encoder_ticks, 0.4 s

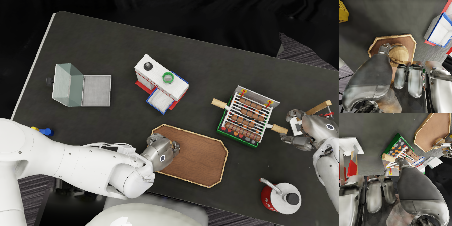R joints 101 -58 -36 85 -73 5 -6, 539 -254 138, 4 34 -94, -99 11 0, 41, tips -45 -76 201, -41 -125 201, -17 -80 100, 3 -81 93, 21 -87 83. L joints 69 -42 -27 112 -143 22 -38, 373 103 37, 45 27 -85, 67 -74 12, 67, tips -44 66 201, -44 147 201, -12 80 100, 7 81 93, 26 87 83. Camera 251 30 972, 25 9 -96, 33 -95 0
3202,1392,1638,3010,1217,2100,1981,41,-45,-76,201,-41,-125,201,-17,-80,100,3,-81,93,21,-87,83,2837,1567,1737,3328,422,2301,1617,67,-44,66,201,-44,147,201,-12,80,100,7,81,93,26,87,83

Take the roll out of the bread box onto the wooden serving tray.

3202,1392,1638,3010,1217,2100,1981,44,-44,-76,201,-41,-124,201,-17,-80,100,3,-81,93,21,-87,83,2830,1572,1735,3317,417,2294,1613,82,-46,60,201,-46,152,200,-12,80,100,8,81,94,26,87,83
